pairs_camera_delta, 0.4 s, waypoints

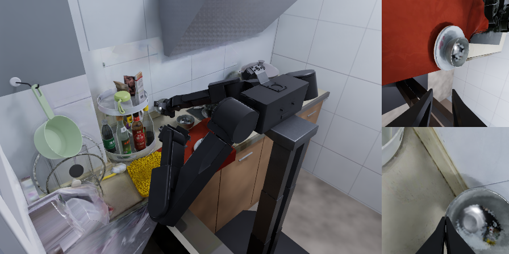R -170 -84 1539, -57 30 76, -1 -93 37, 2. L -17 72 1167, 45 25 86, 48 -88 1, 25. Camera 890, 0 -83 -56

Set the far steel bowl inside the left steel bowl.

R: position x=+14 y=+3 z=-16 rotation rx=-1.4 ry=-0.1 rz=+0.0 grip=-2 | L: position x=-5 y=+8 z=-1 rotation rx=-1.7 ry=-0.6 rz=-0.7 grip=+1
